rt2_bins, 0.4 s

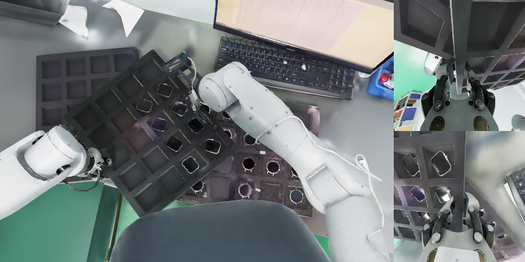R 510 -7 97, 25 31 -92, 58 -81 -11, 19. L 331 250 89, 3 -17 -99, 59 -79 15, 21. Camera 191 4 994, 24 -2 -97, -7 -100 0

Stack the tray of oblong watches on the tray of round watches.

0 131 104 128 128 128 150 255 110 87 128 129 127 150 255
